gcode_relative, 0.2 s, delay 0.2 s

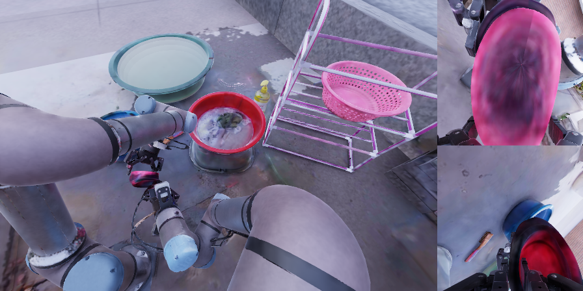R 276 220 273, 74 47 -47, -6 75 65, 18. L 317 312 246, -86 35 -37, -5 66 75, 88. Camera 76 -8 907, 51 -2 -86, -2 -100 1

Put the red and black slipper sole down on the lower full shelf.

T1 G91 G1 X2.5 Y-7.6 Z4.7 A1.4 B0.6 C-1.4 S0.2
T2 G91 G1 X30.3 Y-11.0 Z11.2 A2.0 B-3.9 C3.6 S80.6
